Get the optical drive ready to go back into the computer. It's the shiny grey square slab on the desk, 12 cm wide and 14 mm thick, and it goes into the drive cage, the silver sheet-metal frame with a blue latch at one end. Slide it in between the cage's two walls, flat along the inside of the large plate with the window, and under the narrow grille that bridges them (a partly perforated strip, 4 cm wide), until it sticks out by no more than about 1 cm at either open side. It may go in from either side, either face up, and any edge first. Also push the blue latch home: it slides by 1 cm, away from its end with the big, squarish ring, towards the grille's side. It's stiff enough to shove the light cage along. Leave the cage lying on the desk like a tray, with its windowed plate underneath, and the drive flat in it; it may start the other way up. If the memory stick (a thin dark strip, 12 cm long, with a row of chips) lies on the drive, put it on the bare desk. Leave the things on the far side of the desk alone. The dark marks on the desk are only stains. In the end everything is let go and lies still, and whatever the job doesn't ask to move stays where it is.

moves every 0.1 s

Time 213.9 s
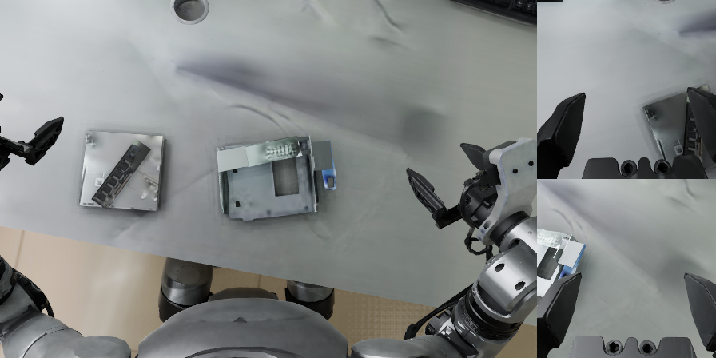C582 R560630278462558572590506543084e572635214 L429636288533557575593495463084e429637227

R496502499501492497460
R492504498502485494460
R489505497503480492460
R488504498503478491474
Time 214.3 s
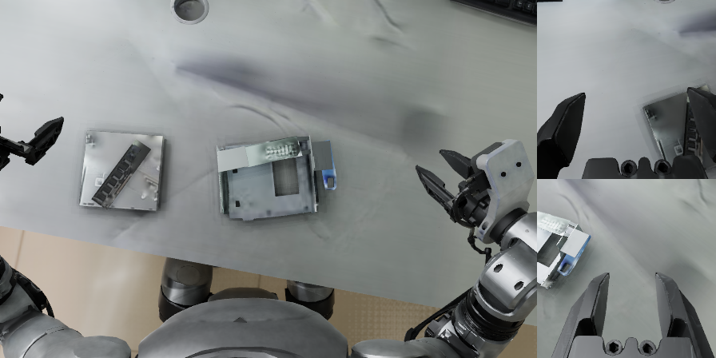C582 R557632276455559567582499557033e573635213 L429636288533557575593495463084e429637227

R488504498503478491487e507490491
R488504497503477491500e509487490
R487503497504477492500
R487502499505477493500
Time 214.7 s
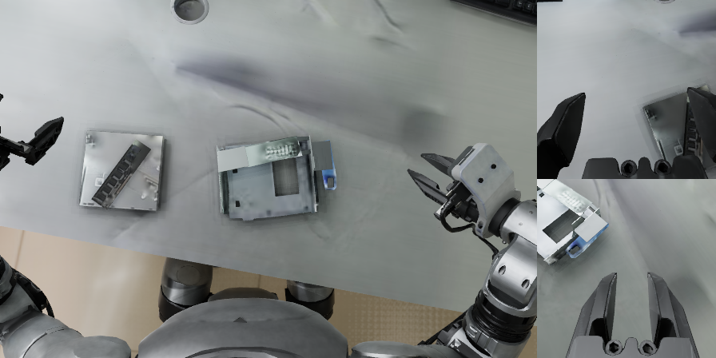C582 R552635273445563555564489576025e575632211 L429636288533557575593495463084e429637227

R488503498504478492500
R489503497504478491500e508486500
R489503497504478491500e510483499
R488503497504478492500
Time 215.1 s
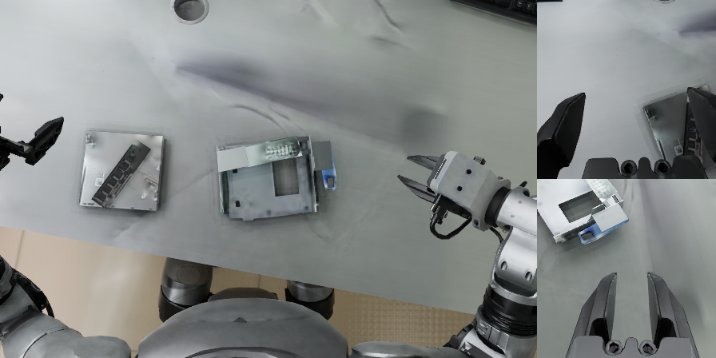C582 R549638269441568543543482588025e577628211 L429636288533557575593495463084e429637227

R487503498504478493500
R488503498504478492500
R490504497504478491500e507484508
R491504497504478491500e507482508
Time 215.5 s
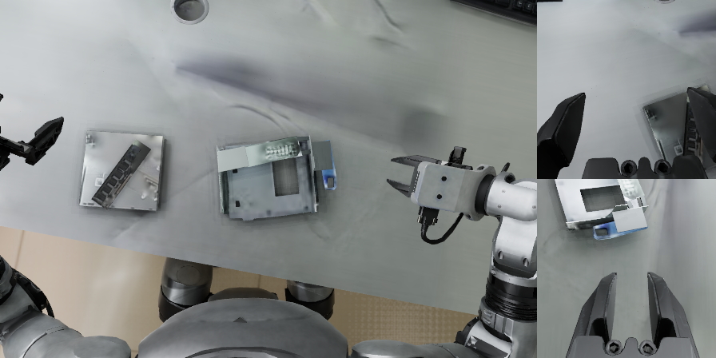C582 R545641266438574527512475596025e578625214 L429636288533557575593495463084e429637227

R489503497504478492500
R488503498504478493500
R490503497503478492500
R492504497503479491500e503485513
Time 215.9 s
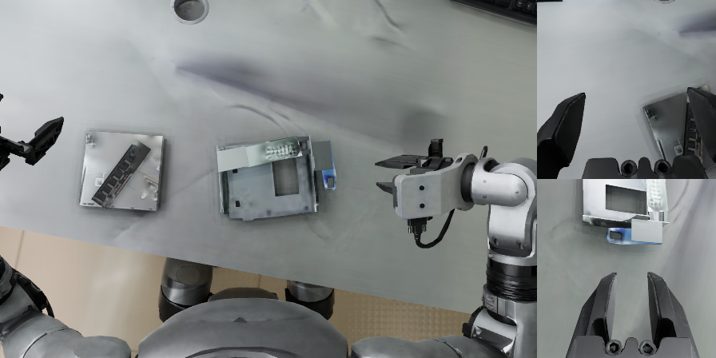C582 R543643263439578515487472595025e579623218 L429636288533557575593495463084e429637227

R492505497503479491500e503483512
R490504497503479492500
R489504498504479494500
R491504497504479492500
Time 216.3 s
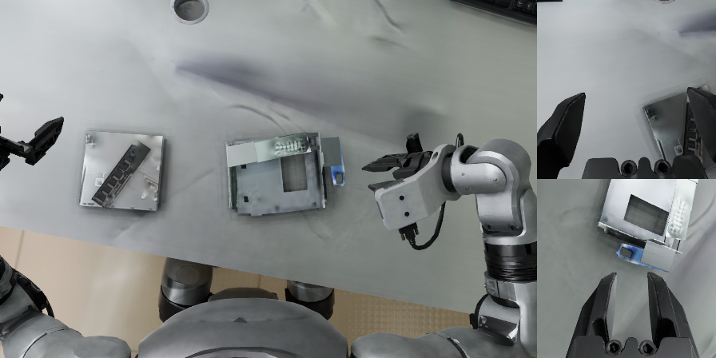C582 R541646260446584503460472587025e580619223 L429636288533557575593495463084e429637227

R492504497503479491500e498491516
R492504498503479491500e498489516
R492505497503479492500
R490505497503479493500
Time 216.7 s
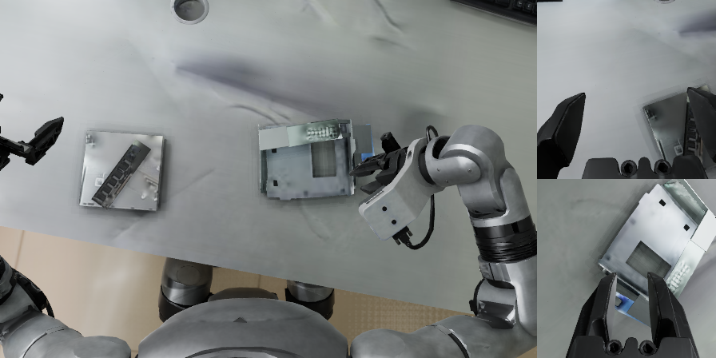C582 R540649258456589493436474572025e579617229 L429636288533557575593495463084e429637227

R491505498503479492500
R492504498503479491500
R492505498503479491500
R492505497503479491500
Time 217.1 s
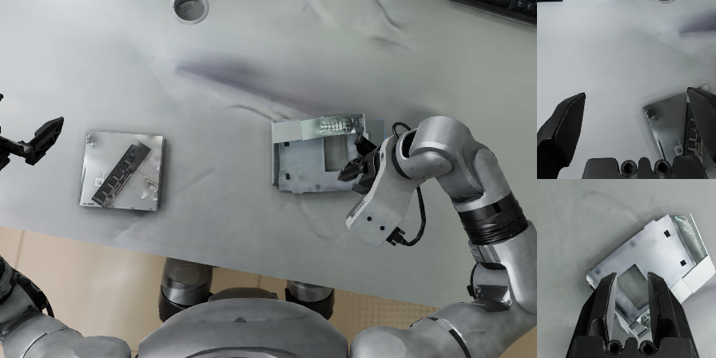C582 R539651257470594485415481550025e576614236 L429636288533557575593495463084e429637227

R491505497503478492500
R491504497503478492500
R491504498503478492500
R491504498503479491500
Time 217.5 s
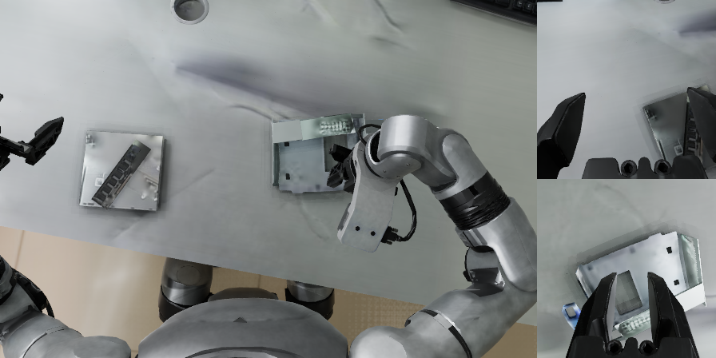C582 R539653256484597482404489525025e573612241 L429636288533557575593495463084e429637227

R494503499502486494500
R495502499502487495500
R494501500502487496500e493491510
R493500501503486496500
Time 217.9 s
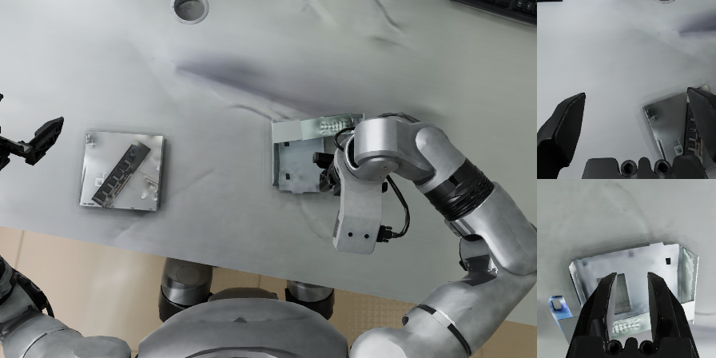C582 R538655256495598482400496508025e570610245 L429636288533557575593495463084e429637227

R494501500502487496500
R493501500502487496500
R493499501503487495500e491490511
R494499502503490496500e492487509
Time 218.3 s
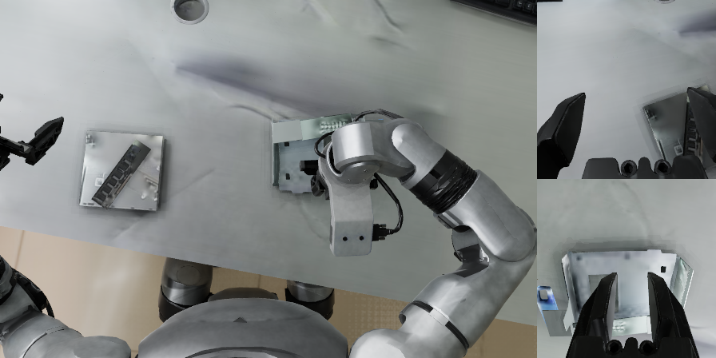C582 R538656257502599483400501495025e568609248 L429636288533557575593495463084e429637227

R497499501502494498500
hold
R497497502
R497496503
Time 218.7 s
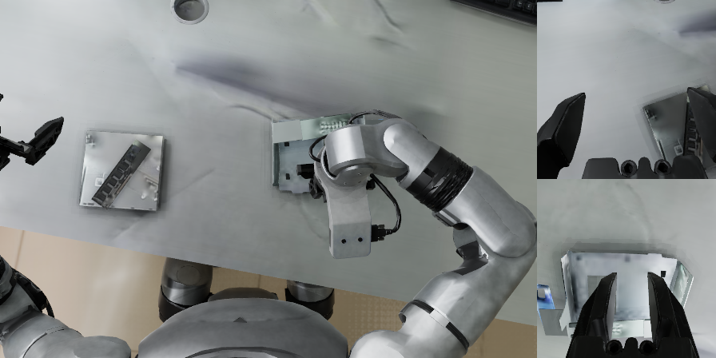C582 R538656256505598483401504490025e567607249 L429636288533557575593495463084e429637227

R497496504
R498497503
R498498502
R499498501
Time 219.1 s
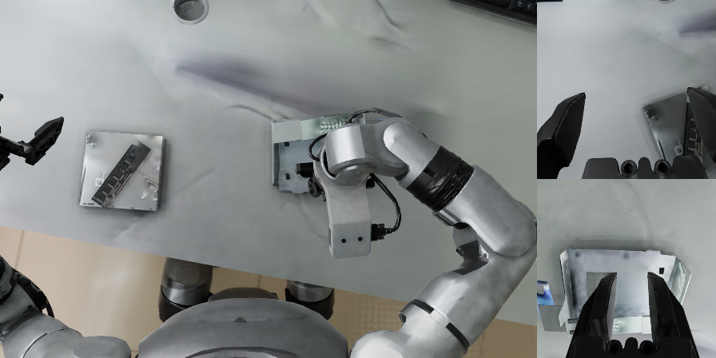C582 R538656257505599485401503489025e567606249 L429636288533557575593495463084e429637227

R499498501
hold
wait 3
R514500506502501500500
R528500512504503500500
